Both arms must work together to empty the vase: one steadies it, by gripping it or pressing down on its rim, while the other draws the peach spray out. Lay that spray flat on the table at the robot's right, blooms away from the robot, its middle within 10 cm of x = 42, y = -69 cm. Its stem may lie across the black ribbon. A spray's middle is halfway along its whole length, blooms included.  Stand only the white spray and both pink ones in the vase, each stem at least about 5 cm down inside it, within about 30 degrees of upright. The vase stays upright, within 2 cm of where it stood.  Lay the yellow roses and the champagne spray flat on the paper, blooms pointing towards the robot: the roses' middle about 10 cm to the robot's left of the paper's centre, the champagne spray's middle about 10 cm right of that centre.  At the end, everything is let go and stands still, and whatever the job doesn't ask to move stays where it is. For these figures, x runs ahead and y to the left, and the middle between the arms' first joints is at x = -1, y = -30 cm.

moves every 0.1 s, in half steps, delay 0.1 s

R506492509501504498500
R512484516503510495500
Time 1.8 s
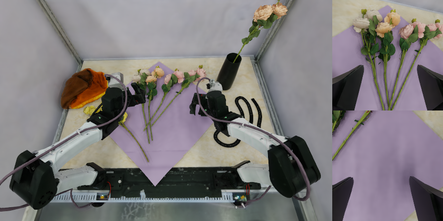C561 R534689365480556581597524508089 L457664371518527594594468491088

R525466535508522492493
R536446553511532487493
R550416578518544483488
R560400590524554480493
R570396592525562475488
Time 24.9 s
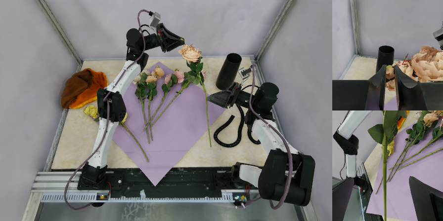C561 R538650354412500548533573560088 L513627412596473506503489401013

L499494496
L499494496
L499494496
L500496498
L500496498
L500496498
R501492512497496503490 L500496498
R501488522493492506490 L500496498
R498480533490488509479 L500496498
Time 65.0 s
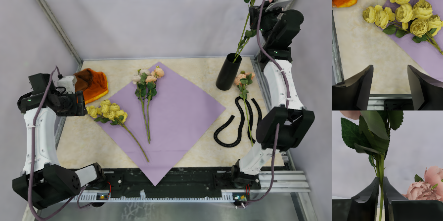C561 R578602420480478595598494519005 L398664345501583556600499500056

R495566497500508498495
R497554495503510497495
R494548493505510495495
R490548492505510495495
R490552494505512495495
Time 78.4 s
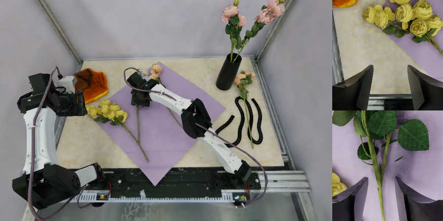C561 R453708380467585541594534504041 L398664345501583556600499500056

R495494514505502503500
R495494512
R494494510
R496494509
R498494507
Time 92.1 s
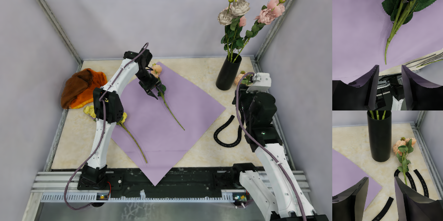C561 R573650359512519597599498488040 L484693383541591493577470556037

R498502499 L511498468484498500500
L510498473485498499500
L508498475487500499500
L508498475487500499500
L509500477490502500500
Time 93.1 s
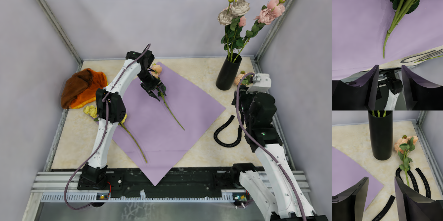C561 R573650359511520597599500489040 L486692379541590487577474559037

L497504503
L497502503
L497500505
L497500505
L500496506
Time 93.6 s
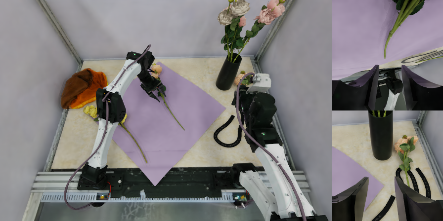C561 R573650359511520597599500489040 L485693379541590486577475559037

L499496504
L499496504
L503508503
L506520500
L515544494
L525552492504502499500
L534546496508502498500
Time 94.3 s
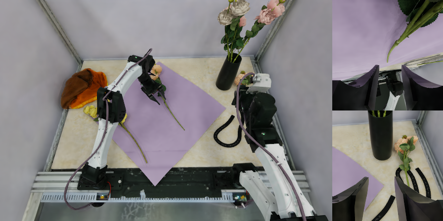C561 R573650359511520597599500489040 L485703377539590481577479560037

L542530502514504497500
L541516506515504494500
L534512504514502497500
L522502507510500498500
L516492506508500498500
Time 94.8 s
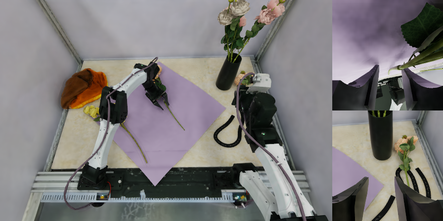C561 R573650359511520597599500489040 L489710376540590483578477559037

L513488503506500499500
L513488503508500498500
L513488503508500498500
L511488503506500499500
L511488503506500500500
L509488502
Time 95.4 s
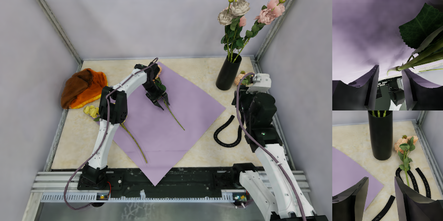C561 R573650359511520597599500489040 L490710376540590484577476559037

L505490503
L499490502
L495492503
L492494502
L492496502
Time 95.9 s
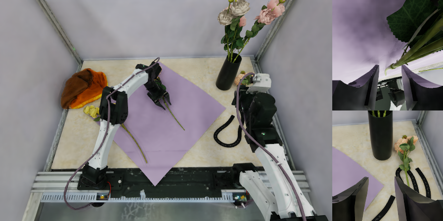C561 R573650359511520597599500489040 L492709376540590486578474558037

L494500500
L494502500
L496502499
L496502501
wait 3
L502506500500502500481
L504510499500502500481
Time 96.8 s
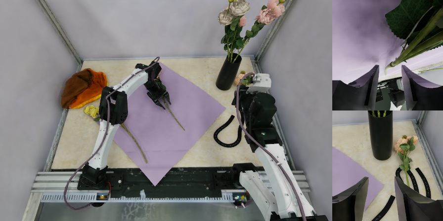C561 R573650359511520597599500489040 L492709376540591486578474558031

L504510499500502498469
L502510500500500500481
L500510500500500500490
L499510496
L499510496
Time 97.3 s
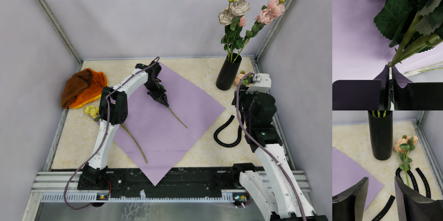C561 R573650359511520597599500489040 L492709377541591487578473557005

L499510494
L497492495
L497474495
L495446497
L494418500
L494410500500502498497
L493422496500504498497
L483448473498518500497
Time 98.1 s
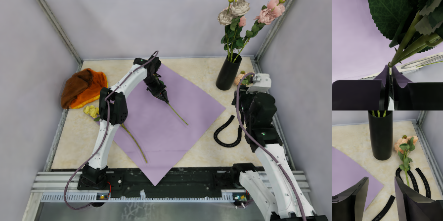C561 R573650359511520597599500489040 L492697378541590489577472557005

L474460461500530502497
L464470445506550500497
L457468434515568501497
L452466423523582501497
L449466418525592502497
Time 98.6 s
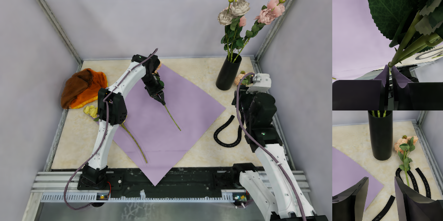C561 R573650359511520597599500489040 L486693369536591480589473535005

L455472420528600505497
L465478424529606509497
L472488429529610516497
L473490433528610520497
L474490447529610524497
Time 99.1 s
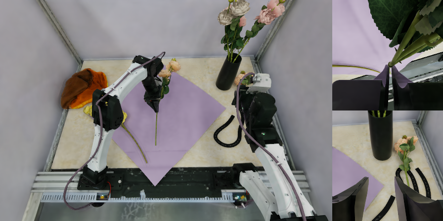C561 R573650359511520597599500489040 L481689356519596479594477476005

L477488456527610526497
L485486471528610528497
L489488480526610531497
L496490491527610533497
L500490502525610535497
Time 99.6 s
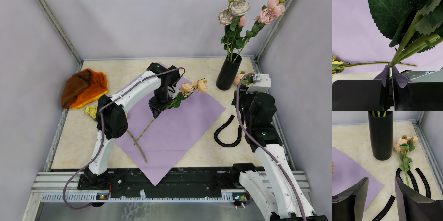C561 R573650359511520597599500489040 L481688348495600492562497421005

L508490517525610533497
L515490529523608533497
L523494544520608532497
L532500556520608530497
L544506567517606529497
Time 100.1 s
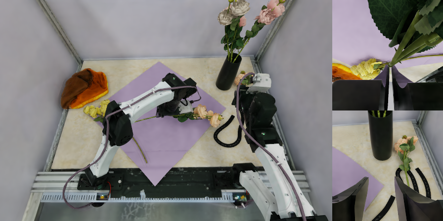C561 R573650359511520597599500489040 L485686350480597513502514401005

L552514576515606529497
L558520583511606528497
L563528587507606529497
L568534592502604526497
L572536598500602525497
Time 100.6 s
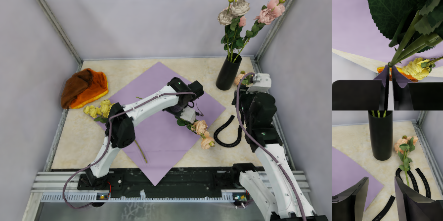C561 R573650359511520597599500489040 L493686362481593530445515418005

L573532601499598519497
L572526606498594515497
L561526596497580511497
L556532583494570508497
L546544554493554506497
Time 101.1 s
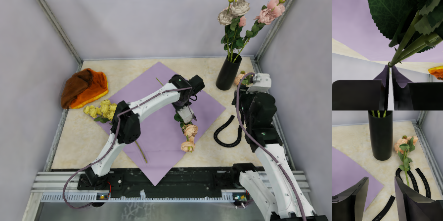C561 R573650359511520597599500489040 L502689378490593536412508454005

L540552535493542504497
L532560519495528503497
L524572513494518501497
L516584506495512503497
L511588503495508503497
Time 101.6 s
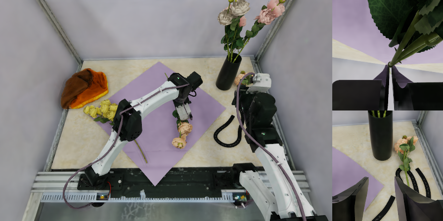C561 R573650359511519597599500489040 L505695382494593536405506468005

L513568503496506501497
L514548505
L514536505
L509534504
L506536500495504503533
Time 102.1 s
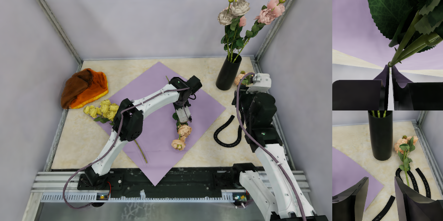C561 R573650359511519597599500489040 L506699383495593536405507469005

L506536500495504503533
L506534499495504503527
L504522501
L505506503
L503494503
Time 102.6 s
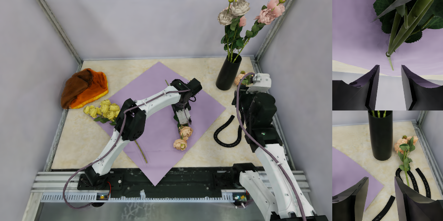C561 R573650359511519597599500489040 L506705382494594533404504471036

L503490503
L503490503
L502492501
L502492501
L500492502
L501492504
L500492502
L502492501
hold
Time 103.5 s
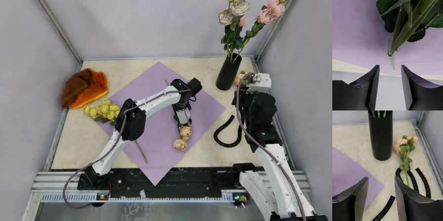C561 R573650359511519597599500489040 L507704382495594534404505471036

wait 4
L498482492
L499466488
L501444477
L499424471
L488422462498498499500
L478422454496498499500
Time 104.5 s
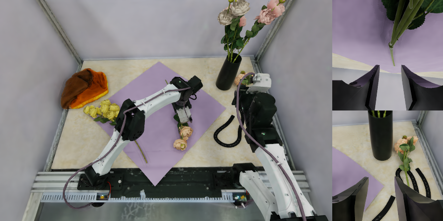C561 R573650359511519597599500489040 L506699382494594534405505470036

L448434441491494496500
L419452430485490498500
L382480414475486498500
L366490416472482495500
L351500415471478493500
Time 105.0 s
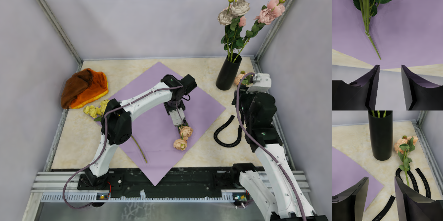C561 R573650359511519597599500489040 L491690369493597524406501466036

L350502418473474490500
L357506414475474490500
L364512408477474489500
L370518407477472489500
L374522406479472491500
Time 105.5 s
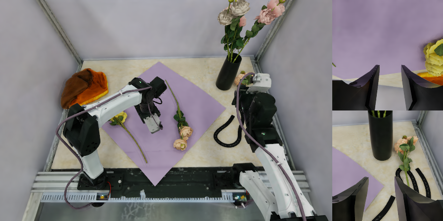C561 R573650359511519597599500489040 L461689354494599509413499450036

L393522417483474490500
L409524424484478492500
L438522439488484493500
L455524451488488495500
L476522463491494496500
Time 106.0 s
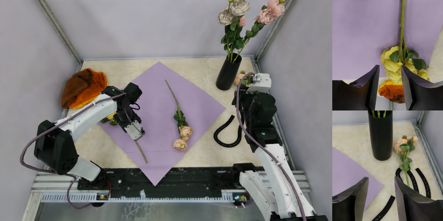C561 R573650359511519597599500489040 L443690344498600503422500438036

L487520472491496498500
L495518479492498500500
L496518483494500500500
L496518483494500500500
L496518483494500500500
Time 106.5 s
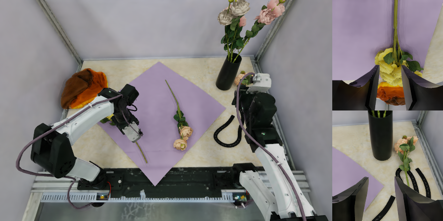C561 R573650359511519597599500489040 L442690342499600502422500437036

L496514484494500500500
L498506490
L499502496
hold
hold
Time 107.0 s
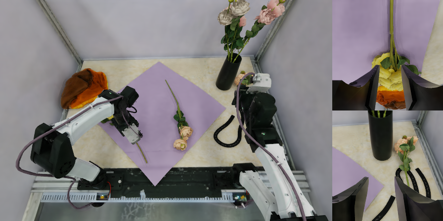C561 R573650359511519597599500489040 L442692340499600499423498437036

hold
hold
L500512498
L498524499500498500500
L498550499500496500500
L499566502502494500500
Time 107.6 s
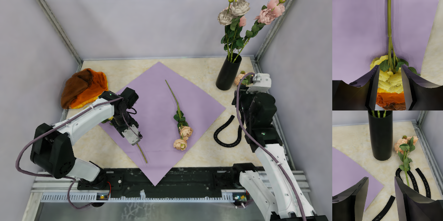C561 R573650359511519597599500489040 L441695339498600498423498437036

L501572506502494500500
L505572511502494500500
L508560515504494499500
L508552515
L505532513
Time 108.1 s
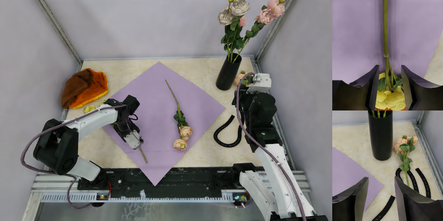C561 R573650359511519597599500489040 L441707338499600498424498435036

L505518511
L504512507
L501510504
L498510500
L498510499
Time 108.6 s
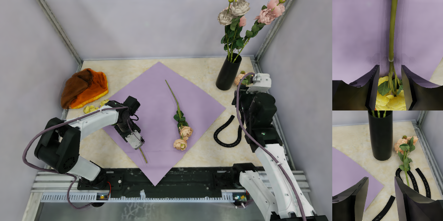C561 R573650359511519597599500489040 L442708340500600501424500435036

L498508499
L498506499
hold
hold
hold
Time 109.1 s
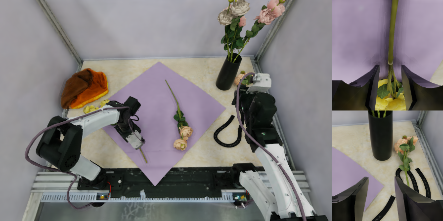C561 R573650359511519597599500489040 L441709340499600499425499434036

L500500500500502500465
L500500500498502500465
L500500500498502500478
L500500500500502500491
L500498500500502500491
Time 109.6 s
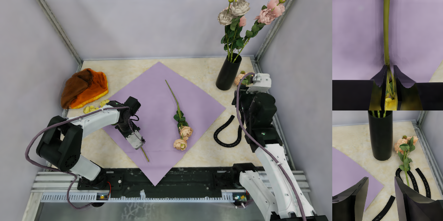C561 R573650359511519597599500489040 L441710340499600499425499434010

L500498500500500500491
L500482500
L500464500
L500434500
L500406502
L502398508504498499491
L501406506504496499491
L497432505500482500491
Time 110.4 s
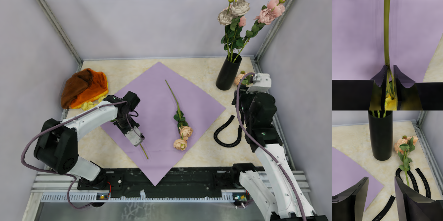C561 R573650359511519597599500489040 L442698341499600500425499434010

L496450507498468500491
L499464523498444500491
L501476537498424500491
L506488548498406500491
L509490551500396500491
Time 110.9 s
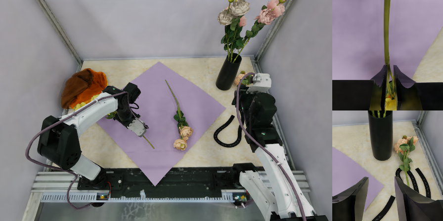C561 R573650359511519597599500489040 L442694347498600498447497415010

L513490552502390500491
L517488551504386499491
L518490549504384499491
L520492549502384500491
L522492546502384500491
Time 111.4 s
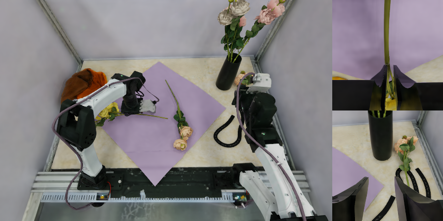C561 R573650359511519597599500489040 L445695358499600498508498400010

L522492546502382500491
L523494542502382500491
L522492540502382500491
L522492538500382500491
L523492535500382500491
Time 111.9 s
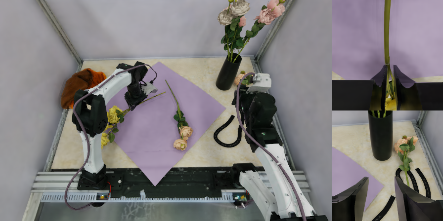C561 R573650359511519597599500489040 L449698368500600499568499427010

L522492532500386500491
L519490528500390500491
L515490521500404500491
L515492519500416500491
L511502512500438500491
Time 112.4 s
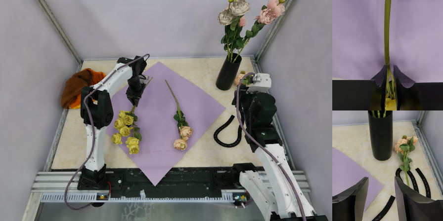C561 R573650359511519597599500489040 L452699374499600499598500478010

L509510510500454500491
L506526507502472500491
L506538507503482497491
L504546507503488497491
L504546509503492497491
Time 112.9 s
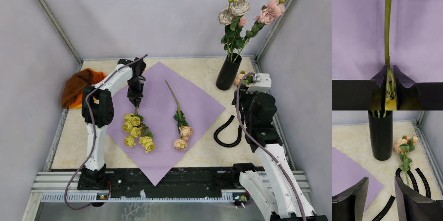C561 R573650359511519597599500489040 L452705373499600496600501496010

L506528515507494496491
L505516513505496497491
L504506509503496497491
L504500509
L504500507504496499527
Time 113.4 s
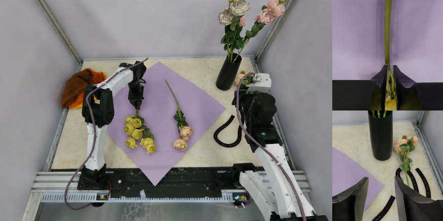C561 R573650359511519597599500489040 L452708374499600497600501497010

L504500507504496499527
L504500507504498499524
L501500504
hold
hold
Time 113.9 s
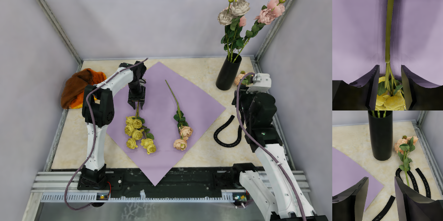C561 R573650359511519597599500489040 L452708375499600498600501498035

hold
hold
hold
hold
L500496500
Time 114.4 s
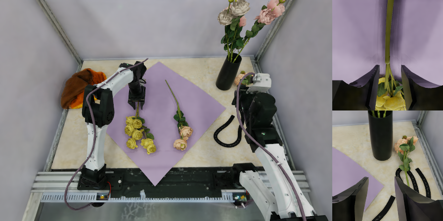C561 R573650359511519597599500489040 L452709374499600498600501498035

L500496502
L500496502
L500496502
L500496502
L500496502
L500496502
L500496502
L500496502
L501496504
L501482504
L500468502
L501440504
L500416502
L495398489
L491394471
L480392443
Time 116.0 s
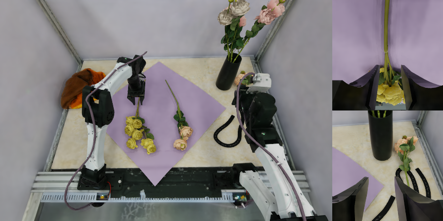C561 R573650359511519597599500489040 L453698376500600501600500498035

L473382426
L473384424
L472398422
L474432430492500502500
L479460441488500503500
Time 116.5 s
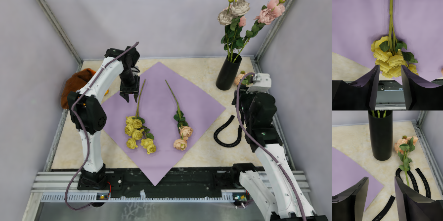C561 R573650359511519597599500489040 L450678367501600504600499498035

L484484459488500503500
L488496470490500502500
L490498478492500502500
L493494481
L494492483
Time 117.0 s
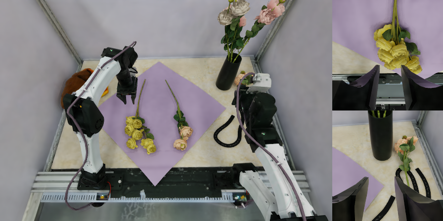C561 R573650359511519597599500489040 L448677364500600501600500498035

L494492485
L495492487
L496494491
L498498492
L499502496
